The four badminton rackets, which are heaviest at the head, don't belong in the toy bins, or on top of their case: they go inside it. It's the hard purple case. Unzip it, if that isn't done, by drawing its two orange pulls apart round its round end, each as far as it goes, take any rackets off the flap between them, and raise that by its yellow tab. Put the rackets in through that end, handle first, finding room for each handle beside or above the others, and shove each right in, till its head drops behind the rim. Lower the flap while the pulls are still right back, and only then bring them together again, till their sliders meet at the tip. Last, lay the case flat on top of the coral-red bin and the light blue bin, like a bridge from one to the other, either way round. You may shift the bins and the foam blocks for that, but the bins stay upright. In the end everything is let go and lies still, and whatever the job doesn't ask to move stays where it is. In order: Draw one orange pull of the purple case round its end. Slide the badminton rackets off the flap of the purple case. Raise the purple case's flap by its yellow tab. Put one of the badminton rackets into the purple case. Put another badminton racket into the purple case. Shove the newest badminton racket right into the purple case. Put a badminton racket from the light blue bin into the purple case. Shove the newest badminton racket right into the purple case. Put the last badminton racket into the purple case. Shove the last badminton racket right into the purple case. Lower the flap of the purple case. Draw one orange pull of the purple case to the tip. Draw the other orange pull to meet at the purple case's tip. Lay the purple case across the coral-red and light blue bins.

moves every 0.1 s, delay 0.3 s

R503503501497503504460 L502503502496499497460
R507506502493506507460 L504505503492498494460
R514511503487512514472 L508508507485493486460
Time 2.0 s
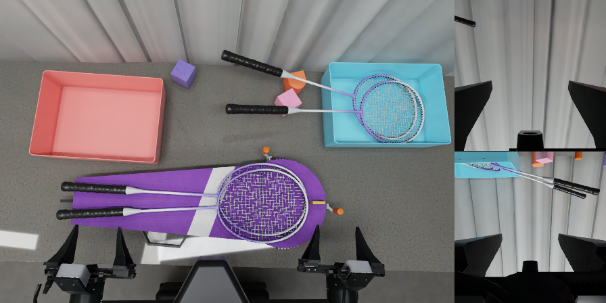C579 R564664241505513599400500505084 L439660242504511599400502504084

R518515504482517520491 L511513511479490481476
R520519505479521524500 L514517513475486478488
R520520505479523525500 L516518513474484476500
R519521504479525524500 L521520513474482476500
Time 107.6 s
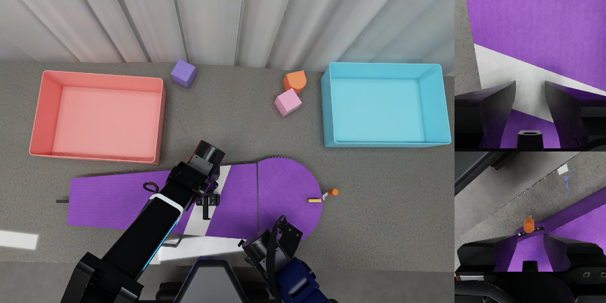C579 R531698219501600501418500557039 L499710265525597499500499400031

R500504500 L501511501
R500508500 L501511501
R500518499 L501511501
R500525500 L501511501
R500524501 L501511501
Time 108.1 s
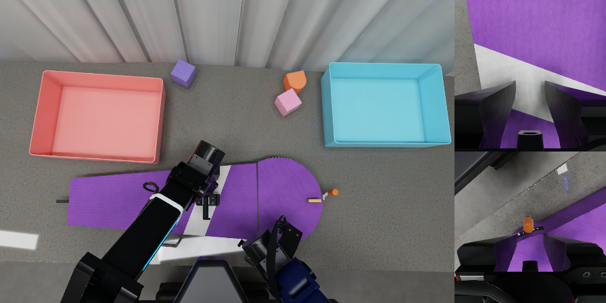C579 R531698219500600501418500557039 L499710265525597499500499400031

R499519502 L501511501
R499511502501500501461 L501511501
R500505501500500501461 L501511501
R501502500500500501476 L501511501
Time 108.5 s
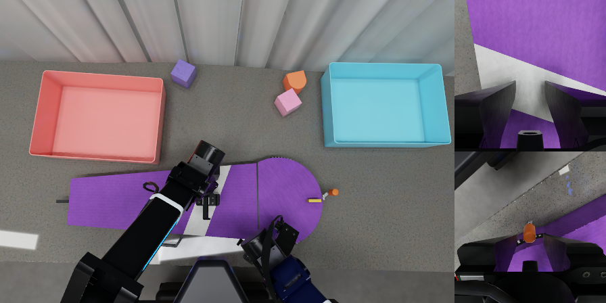C579 R531706219501600501418500557039 L499710265525597499500499400031

R499501502500500501483 L500511501
R510502499500505501482 L501511501
R521502496500510501482 L501511501
R535502496501515500490 L501511501
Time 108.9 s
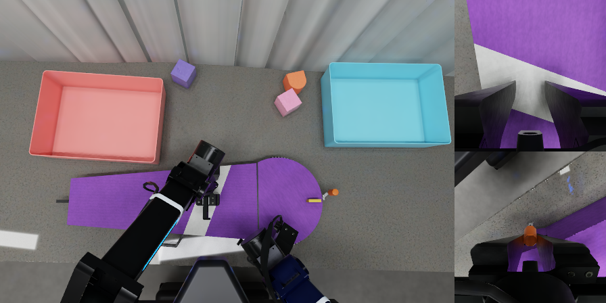C579 R531708218501600501417501556018 L499710265525597499500499400031

R542502498501518499490 L500511501
R545502503501518499490 L501511501
R546502507502518498490 L501511501
R545502513502517498490 L500511501
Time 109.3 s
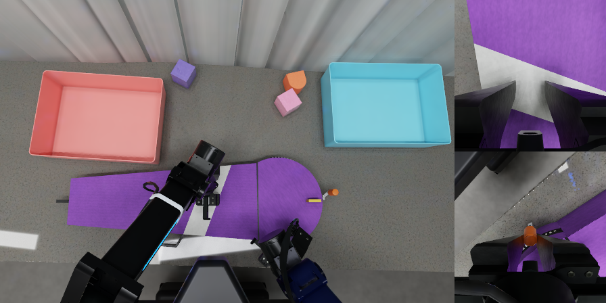C579 R542708217499600500429500570018 L499710265525597499500499400031

R544502517502517498490 L501511501
R542502523502517498490 L501511501
R540501527502517498490 L501511501
R536501532503517498490 L501511501
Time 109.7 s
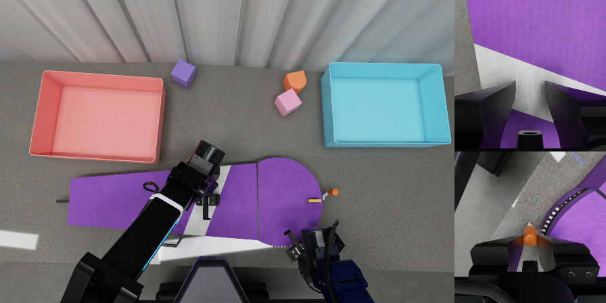C579 R558708219499600499449500586018 L499710265525597499500499400031

R534501536503517498490 L500511501
R529501540503518498490 L501511501
R526501543503519498490 L501511501
R519501545503519499490 L501511501
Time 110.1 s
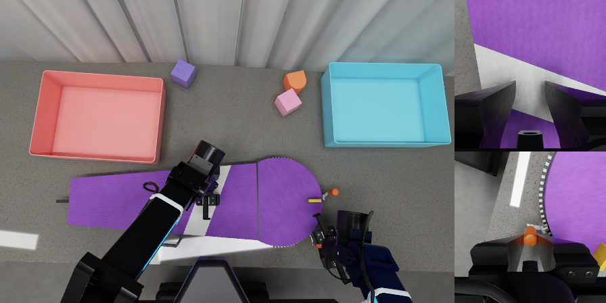C579 R571708229499600498470502595018 L499710265525597499500499400031

R514500545503518500490 L500511501
R508500538503512500490 L500511501
R504501530502508501490 L501511501
R501501520502504501490 L501511501
